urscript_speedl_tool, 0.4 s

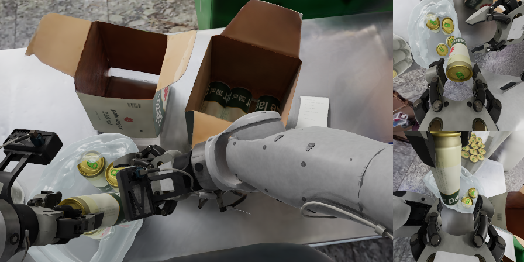R -117 639 138, -86 49 -11, -24 -21 95, 77. L -177 586 86, 31 92 25, 95 -28 -17, 61. Camera 912, 0 94 35, 100 0 0

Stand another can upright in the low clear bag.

speedl(in_tool([0.002, 0.013, -0.044, 0.04, -0.06, -0.04]), a=5) # right
rq_move(130) # right
speedl(in_tool([-0.047, -0.003, 0.000, 0.40, -0.28, -0.48]), a=5) # left
rq_move(188) # left
